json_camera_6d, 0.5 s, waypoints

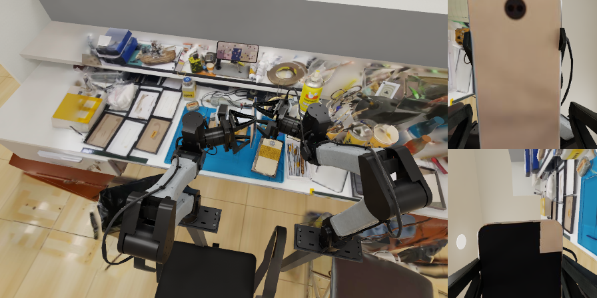R 103 -112 774, -90 -36 24, 0 55 84, 76. L 81 -60 739, 97 -21 13, 0 -53 -85, 97. Camera 838, 0 -53 -85
{"right": {"position": [0.103, -0.112, 0.774], "rotation": [0.435, -0.753, 0.494, 0.001, 0.549, 0.836], "gripper": 0.076}, "left": {"position": [0.081, -0.060, 0.739], "rotation": [-0.246, -0.821, 0.515, 0.003, -0.532, -0.847], "gripper": 0.097}}

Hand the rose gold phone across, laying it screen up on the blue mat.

{"right": {"position": [0.102, -0.104, 0.783], "rotation": [0.391, -0.812, 0.434, 0.072, 0.497, 0.865], "gripper": 0.060}, "left": {"position": [0.018, -0.072, 0.742], "rotation": [-0.358, -0.788, 0.501, 0.000, -0.536, -0.844], "gripper": 0.098}}
